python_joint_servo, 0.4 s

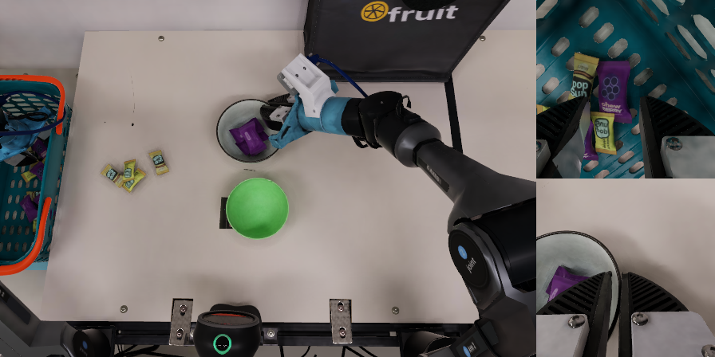R joints 16 114 -66 80 31 -95, 429 -23 202, 39 65 -65, 76 -63 -18, 7. L joints 25 138 -90 5 38 -25, 410 509 34, 10 13 -99, 75 -66 -1, 40. Camera 109 -25 847, 27 1 -96, 0 -100 -1
right.servo_j([0.273, 1.992, -1.157, 1.397, 0.541, -1.657])
right.gripper.move(0.007)
left.servo_j([0.444, 2.411, -1.579, 0.096, 0.668, -0.443])
left.gripper.move(0.040)

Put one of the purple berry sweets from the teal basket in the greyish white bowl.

right.gripper.move(0.000)
left.servo_j([0.457, 2.470, -1.595, 0.097, 0.605, -0.442])
